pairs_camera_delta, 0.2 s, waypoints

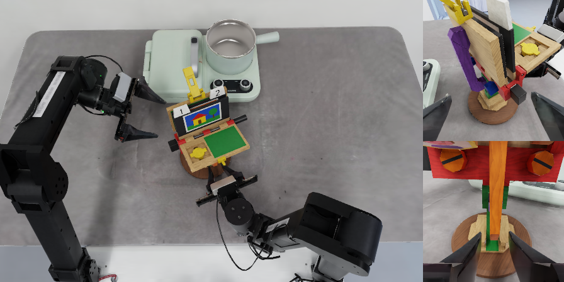R 12 74 842, -38 -71 59, 92 -37 14, 31. L -137 -58 767, 90 30 33, -14 89 -43, 91. Camera 873, 0 -42 -91

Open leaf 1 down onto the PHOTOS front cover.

R: position x=-6 y=-10 z=+7 rotation rx=+0.3 ry=+0.0 rz=-0.3 grip=+1 | L: position x=+1 y=-1 z=-1 rotation rx=+0.4 ry=+0.0 rz=+0.1 grip=+1
